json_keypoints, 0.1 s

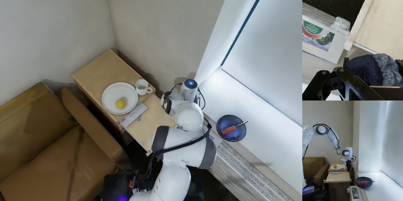R 581 -164 101, 0 1 -100, 37 93 1, 75. Camera 66 46 1290, 44 -1 -90, 1 -100 2
{"arm": {"points": [581.0, -165.2, 221.2, 563.0, -208.3, 100.9, 598.3, -120.3, 101.5]}}

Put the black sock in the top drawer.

{"arm": {"points": [571.7, -122.1, 210.0, 562.0, -148.4, 89.9, 582.2, -95.5, 90.1]}}
